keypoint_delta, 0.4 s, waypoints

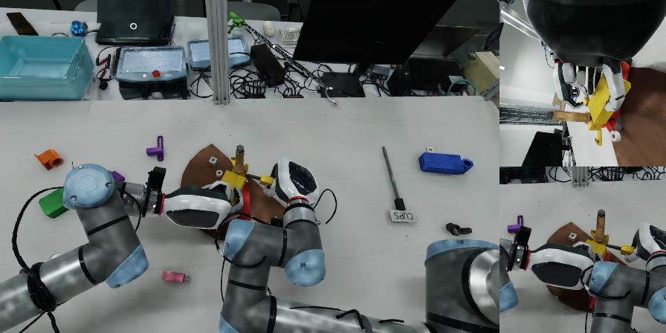R 101 745 384, -64 71 30, 44 1 90, 24, tips -29 116 188, -30 154 189, -52 159 185, -19 106 114, -62 116 85. L -34 723 331, 20 86 47, -92 0 40, 64, tips -66 -92 182, -64 -174 186, -84 -159 173, -37 -102 119, -79 -117 77. Camera 844, 4 86 50, 100 -5 0

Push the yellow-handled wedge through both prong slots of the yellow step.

R501497499510499523490498481t500500500i500500500m500500500r500500500 L500500500543500481457500519t500501500r500500500
